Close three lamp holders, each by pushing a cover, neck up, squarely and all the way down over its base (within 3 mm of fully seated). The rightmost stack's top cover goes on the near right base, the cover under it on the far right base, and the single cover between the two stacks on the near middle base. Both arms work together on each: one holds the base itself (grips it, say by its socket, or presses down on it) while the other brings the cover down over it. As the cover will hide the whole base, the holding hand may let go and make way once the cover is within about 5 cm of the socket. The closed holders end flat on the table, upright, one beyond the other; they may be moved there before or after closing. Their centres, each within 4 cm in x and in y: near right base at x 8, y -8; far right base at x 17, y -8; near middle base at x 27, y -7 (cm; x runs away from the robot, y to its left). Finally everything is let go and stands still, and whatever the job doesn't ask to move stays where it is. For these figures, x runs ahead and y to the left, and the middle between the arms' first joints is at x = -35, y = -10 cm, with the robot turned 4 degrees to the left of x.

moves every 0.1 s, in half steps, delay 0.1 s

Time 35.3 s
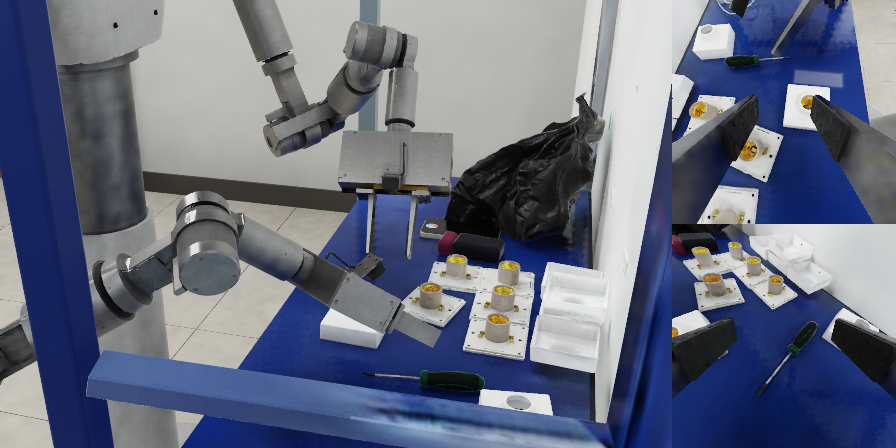C524 R527631460573562528545487412094e402620421 L518624499490577437402504521049e493604605

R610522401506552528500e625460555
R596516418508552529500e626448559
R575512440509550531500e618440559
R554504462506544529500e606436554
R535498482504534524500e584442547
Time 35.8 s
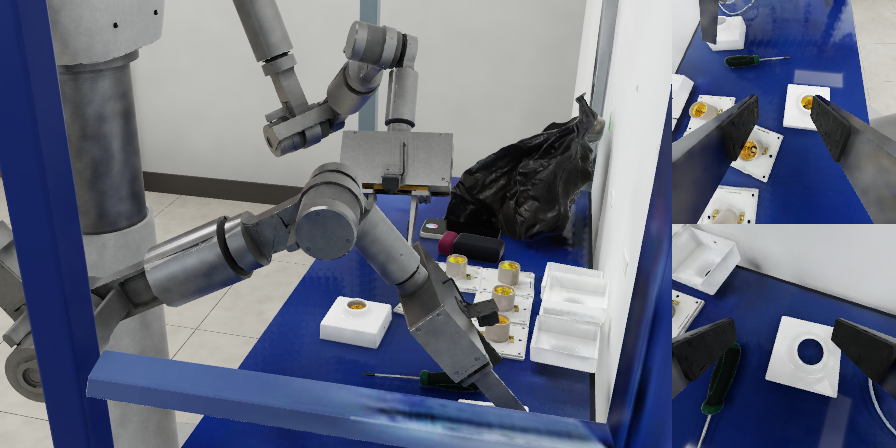C524 R551638437560580499501498400094e431609435 L518624499490577437402504521049e493604605

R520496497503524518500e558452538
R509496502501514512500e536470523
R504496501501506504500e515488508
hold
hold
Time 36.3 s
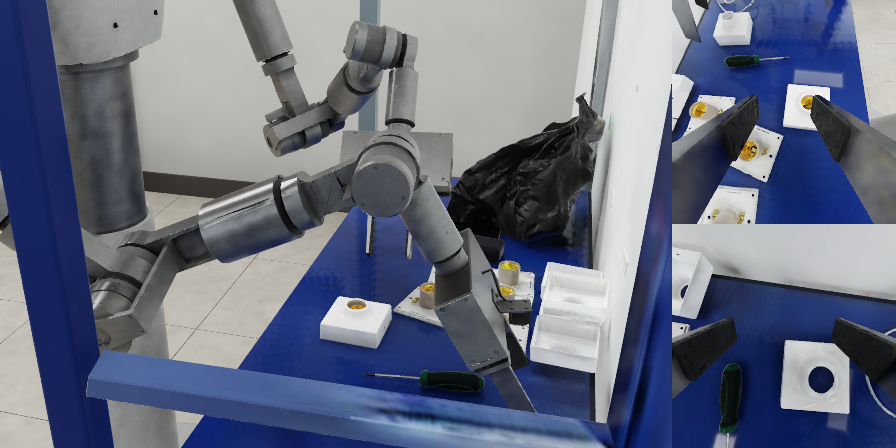C524 R555637436550586492485500401094e443601442 L518624499490577437402504521049e493604605

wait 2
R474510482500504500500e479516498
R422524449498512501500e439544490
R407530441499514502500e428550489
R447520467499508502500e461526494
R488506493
